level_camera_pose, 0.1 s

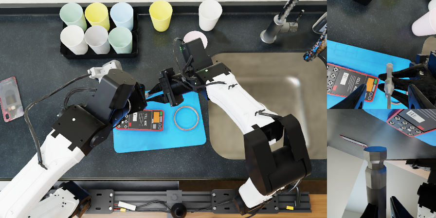R -54 740 245, -88 45 -14, 32 36 -87, 14. L -86 678 231, 26 78 57, 90 -42 16, 45. Camera 887, -1 96 26, 100 1 0
R486685311412545486532536413014 L479669308526578557590458516045

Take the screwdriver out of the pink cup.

R486684311412545487545574451000 L481670307536585540589456513046
